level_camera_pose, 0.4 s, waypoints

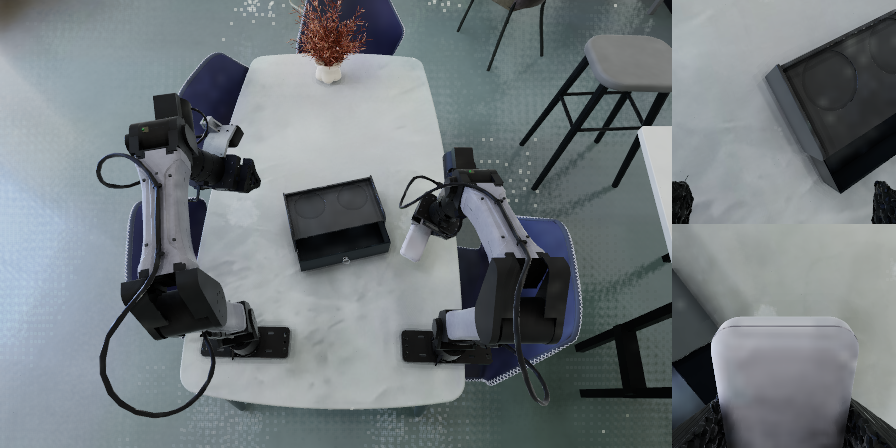R 203 767 439, -22 95 22, 86 29 -41, 50. L -211 618 464, 33 87 37, 93 -25 -26, 83. Camera 871, -1 87 50, 100 1 0
R551692360478595522586529459050 L447655366533587537593475474083

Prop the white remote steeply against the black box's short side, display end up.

R535675361449575542578561485039 L460659366569566530570449451076
